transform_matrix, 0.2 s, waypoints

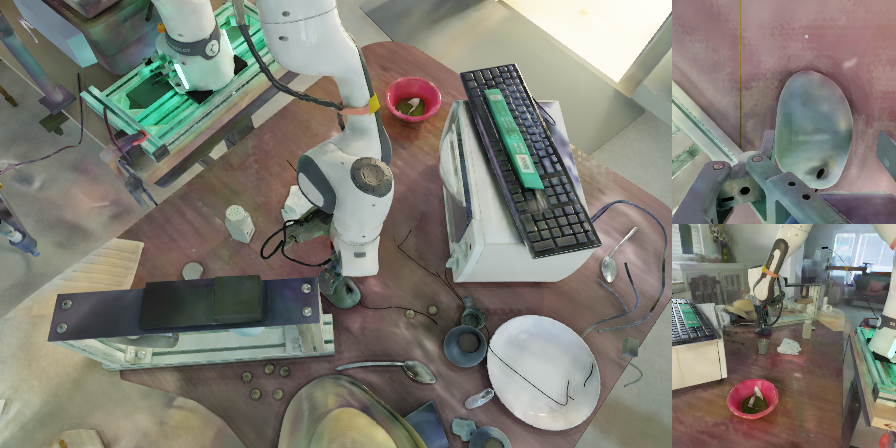R 590 -183 37, -3 -19 -98, 0 98 -19, 76. Camera 812 -442 965, -30 34 -89, 76 65 -1
matrix: -1.000 0.005 -0.031 0.590 0.010 0.982 -0.190 -0.183 0.029 -0.190 -0.981 0.037; gripper: 0.076

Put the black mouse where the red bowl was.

matrix: -1.000 0.027 -0.010 0.595 0.029 0.977 -0.209 -0.194 0.004 -0.210 -0.978 0.017
